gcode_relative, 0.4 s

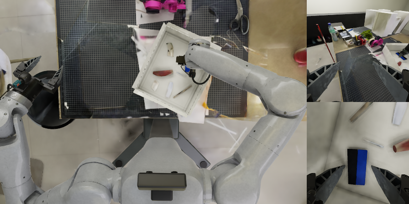R 387 -134 17, -1 -1 -100, 9 100 -1, 66. L 359 390 283, 76 -33 -56, -40 -92 0, 83. Camera 287 4 1049, -8 3 -100, 0 -100 -3

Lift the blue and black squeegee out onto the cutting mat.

T1 G91 G1 X0.5 Y0.4 Z14.1 A0.1 B0.1 C0.0 S66.4
